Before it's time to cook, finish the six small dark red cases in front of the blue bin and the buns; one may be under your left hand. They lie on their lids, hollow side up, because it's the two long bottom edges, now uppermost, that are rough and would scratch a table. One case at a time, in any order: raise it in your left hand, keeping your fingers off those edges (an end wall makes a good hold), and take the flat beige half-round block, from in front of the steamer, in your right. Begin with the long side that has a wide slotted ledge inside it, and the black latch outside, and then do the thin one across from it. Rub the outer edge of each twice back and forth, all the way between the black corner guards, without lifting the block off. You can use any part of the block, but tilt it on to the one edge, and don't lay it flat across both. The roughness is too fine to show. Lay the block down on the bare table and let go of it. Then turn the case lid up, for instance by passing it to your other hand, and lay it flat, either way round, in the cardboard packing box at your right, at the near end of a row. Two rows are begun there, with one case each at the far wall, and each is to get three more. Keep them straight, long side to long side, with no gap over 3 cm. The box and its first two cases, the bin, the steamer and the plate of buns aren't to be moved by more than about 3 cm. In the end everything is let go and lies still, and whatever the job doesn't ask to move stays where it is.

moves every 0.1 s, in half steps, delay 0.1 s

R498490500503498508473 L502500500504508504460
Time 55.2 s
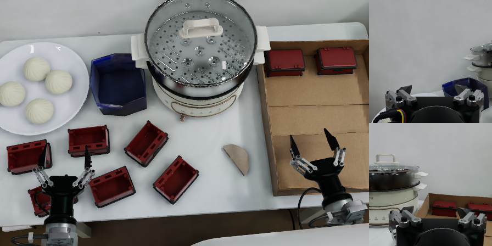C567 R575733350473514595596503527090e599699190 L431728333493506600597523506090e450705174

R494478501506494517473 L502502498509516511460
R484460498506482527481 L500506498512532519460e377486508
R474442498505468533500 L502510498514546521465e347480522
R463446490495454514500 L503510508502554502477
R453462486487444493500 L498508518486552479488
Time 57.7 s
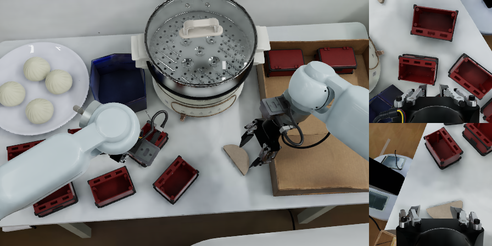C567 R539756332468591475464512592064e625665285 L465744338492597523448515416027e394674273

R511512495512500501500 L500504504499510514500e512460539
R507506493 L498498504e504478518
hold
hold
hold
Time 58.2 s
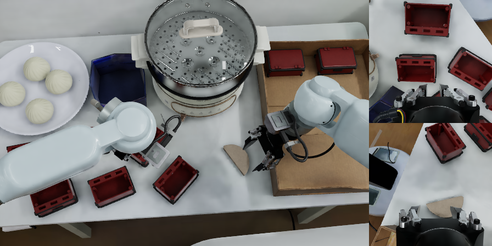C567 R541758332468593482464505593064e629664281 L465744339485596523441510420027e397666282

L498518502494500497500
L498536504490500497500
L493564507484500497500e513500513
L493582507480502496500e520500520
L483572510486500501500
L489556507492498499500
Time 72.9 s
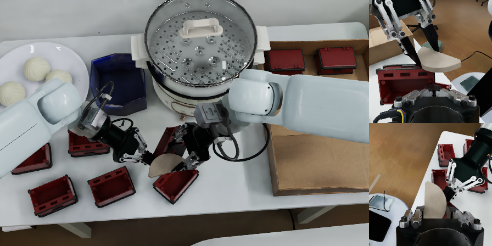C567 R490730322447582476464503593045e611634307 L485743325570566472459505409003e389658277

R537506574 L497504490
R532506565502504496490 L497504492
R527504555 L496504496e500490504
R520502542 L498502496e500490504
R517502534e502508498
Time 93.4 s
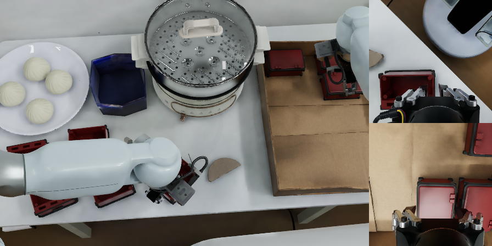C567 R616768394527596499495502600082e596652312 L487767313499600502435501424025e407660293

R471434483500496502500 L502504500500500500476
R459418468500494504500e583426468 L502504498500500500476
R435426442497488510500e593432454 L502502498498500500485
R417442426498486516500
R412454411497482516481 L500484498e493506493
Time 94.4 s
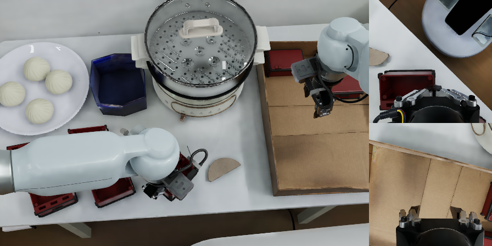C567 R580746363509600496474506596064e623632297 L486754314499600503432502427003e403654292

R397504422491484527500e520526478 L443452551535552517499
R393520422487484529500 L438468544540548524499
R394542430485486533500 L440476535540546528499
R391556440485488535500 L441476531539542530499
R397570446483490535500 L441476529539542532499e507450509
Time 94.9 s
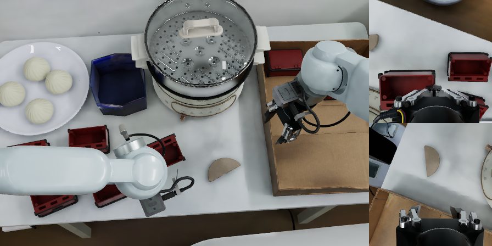C567 R549750343480597485459505591064e625640294 L471742329488589544406503467003e400638292

R396576448481488536500e470578517 L441478525539542534499
R410580455483492529500e466582515 L441476525537542534499
R418582458488494523500 L442478521535544533499
R441566468493496513500 L442480519531542531499
R466552479496498504500 L444484515527538529499e465494471
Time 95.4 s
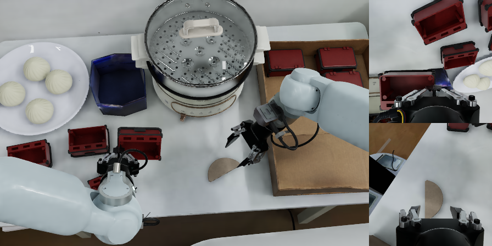C567 R528766333460587473451505587064e618653298 L459735337490563577402480504003e400629293

R485526491 L457488512520528520499e453508461
R495510493 L464500501511518513499
L484500500503510506499
L490502499
Le493506493
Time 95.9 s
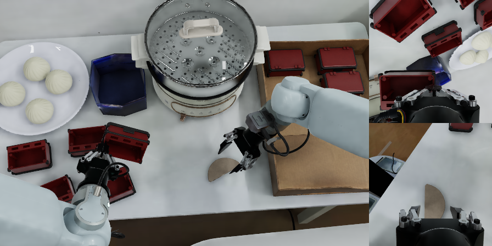C567 R526769332459587472451505587064e616657299 L452733339497554584406469516003e395628288

Le493508493
hold
hold
hold
R496508498
R492516497500496500500
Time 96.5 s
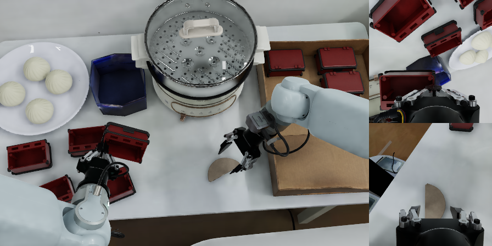C567 R526770332460587472451505587064e615657299 L452733339497554584406469516003e394628287

R492518495
R492514497500496500500
R494510497
R496506500
R498504500500498500460
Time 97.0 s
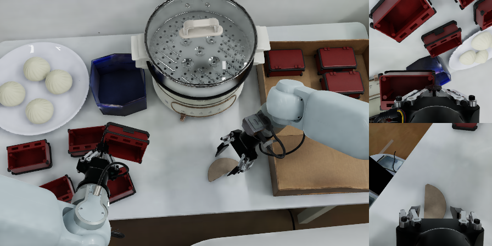C567 R525773331460587471448505585064e613659300 L452733339497554584406469516003e394628287

R500502500500498500460
R500500500500500500460
R500500500500500500460
R510482505500502500460
R517464510500502500460
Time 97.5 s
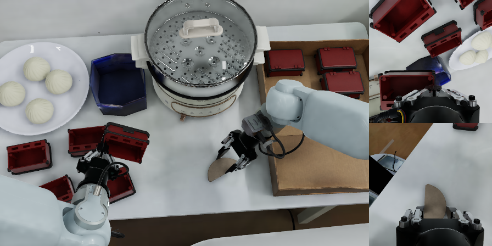C567 R525773331461587471448505585045e614658300 L452733339497554584406469516003e394628287

R506424517498520502490
R490394521496540502490
R466384515494556503490
R451386509493564505490e555488449
R444390499493566507490e547498450
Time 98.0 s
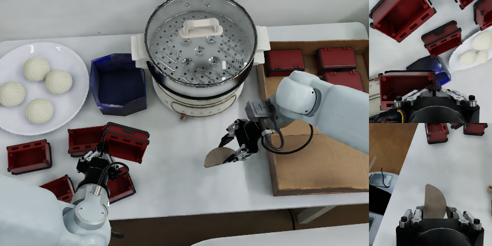C567 R520751336452586483484510598045e623651294 L452733339497554584406469516003e394628287

R442392495491568507490
R438400492489566505490
R428404495491564505490
R415424504492568501490e460412561
R395434508490574499490e430456578
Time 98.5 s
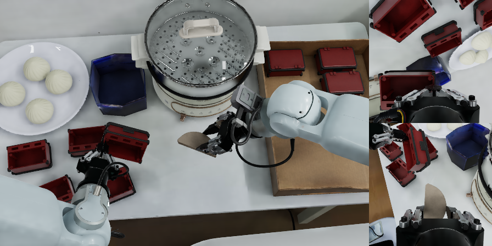C567 R505731338444583505536518592045e626646292 L452733339497554584406469516003e394628287

R375462502488572499490e397494593
R361484499488568499490e368518602
R383508485490542499490e382524581
R412524470494512499490e415522552
R461520484
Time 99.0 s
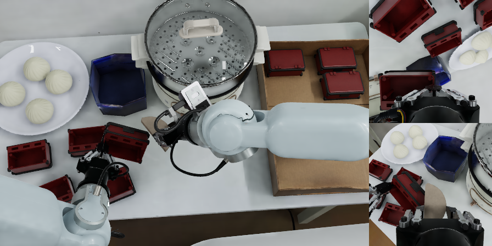C567 R481726342451583526574523564045e607644308 L452733339497554584406469516003e394628287

R489508493
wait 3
R498504502
R496508502
R496510500
R496510500
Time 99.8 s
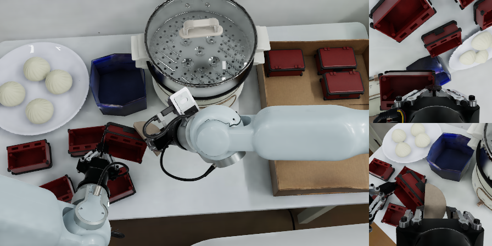C567 R478729341451584525574524563045e603645311 L452733339497554584406469516003e394628287

R496510500e491490505
R496510498e491486507
R500500500
R500500500 L504496502
L504496502
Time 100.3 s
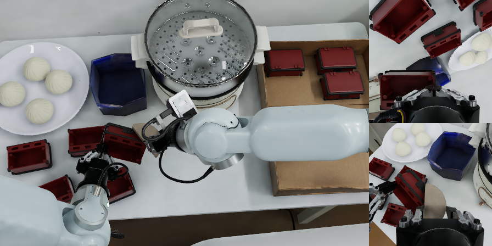C567 R477731341451584525574524563045e602644311 L452733338496554584407468516003e394628287

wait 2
R516506498
R533514493
R518510496
R496504500 L494500501e483516484
R468492503 L494500501e482518482
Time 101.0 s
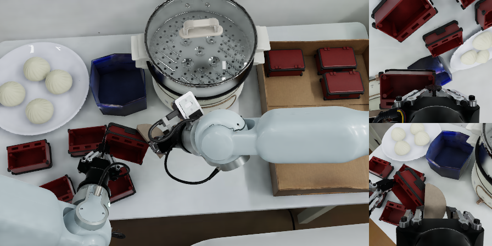C567 R480731341451583525573524564045e603644311 L453733339497554584407469517003e394628287

R447484507
R433476508 L506502499
R425470503 L510500499
R428472501 L510500497
R430472501 L506500499e489514489
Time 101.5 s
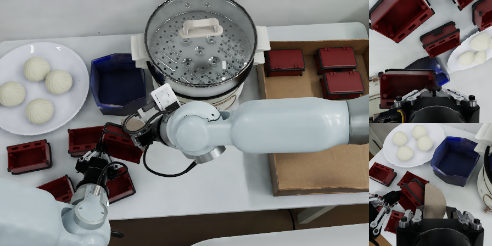C567 R467728344453584526575523563045e592644316 L452733339496554584406468516003e392630285

R438476500 L504500498e487514487
R444478499
R456482498
R464486497
R487494493
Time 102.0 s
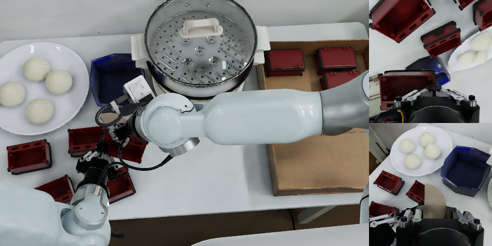C567 R457724345452584526574523563045e584643318 L452733339496554584406469516003e391631284

R507502491
R529512487
R548520484
R562528482e554498483 L492502501
R570532484 L490500503
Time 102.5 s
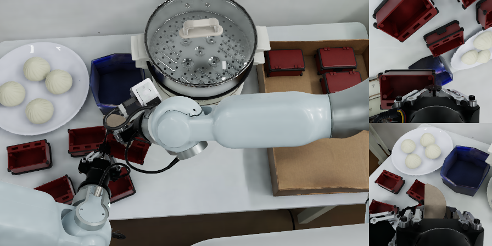C567 R463726343450583526573524564045e589643317 L453733338498554584406469518003e390632284

R572532487 L492500503e493508491
R571530489 L494498503e491508491
R564528486 L494500499
R557526487 L498500500
R543520490
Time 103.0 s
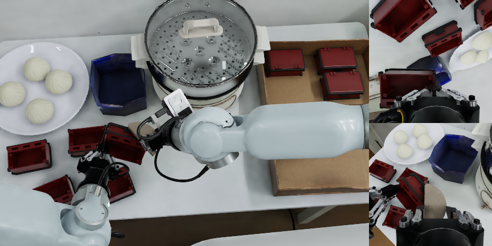C567 R476731341451583526573524564045e599643313 L452733339497554584406469517003e390632283

R535516491
R509504495
R488496499
R463488505
R445478507
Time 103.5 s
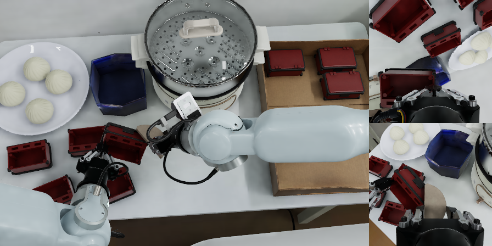C567 R479732341452584525574523563045e600643312 L451733339496554584406468515003e389632282

R431472506 L508500499
R427470505 L508500499e495510493
R429472505 L508500497e495510493
R431472504 L508500497
R442476503 L508500497
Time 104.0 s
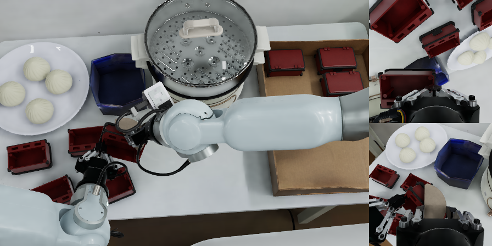C567 R466728344452584525574523563045e590642317 L451733339496554584406468515003e388633281

R447478503 L508500499
R458482502 L508500499
R466486501 L506500499
R488496495 L504500498
R509504493 L504498500
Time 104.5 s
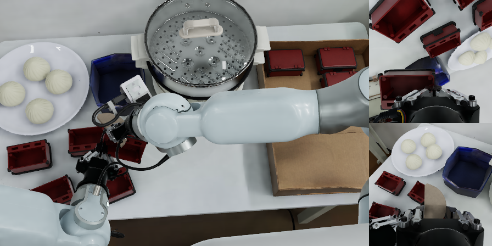C567 R457724345452584526574523563045e583642319 L451733339496554584406468516003e388633281

R531512489 L506500499
R547520486 L502498500e495508493
R564528484 L496500502e493510491
R570532484 L492500503
R572532485 L494500501
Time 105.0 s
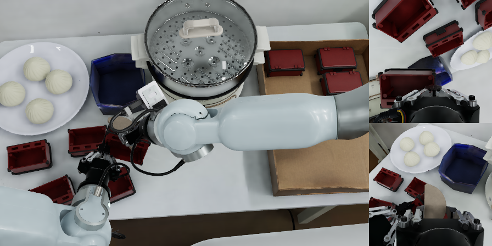C567 R466727343450583526573524564045e591642316 L453733338497554584406469517003e388634281

R570530486 L496500502
R563528488
R555524489
R543520490
R533516491
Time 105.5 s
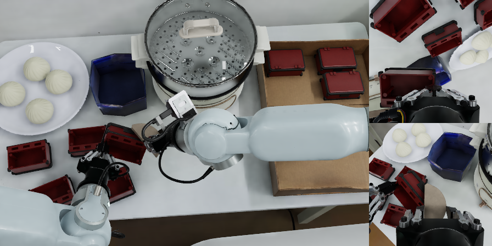C567 R479732341451583526573524564045e602642311 L452733339497554584406469516003e387634280

R532496499494498497490 L500504498496496498498
R536478505491496493490 L500508496490494495498
R533468517501494490490 L511514493476484482498e486496483
R522466524511492491490 L517520488460476472499e480492476
R517474512513488489490e498452504 L531514489457472466499
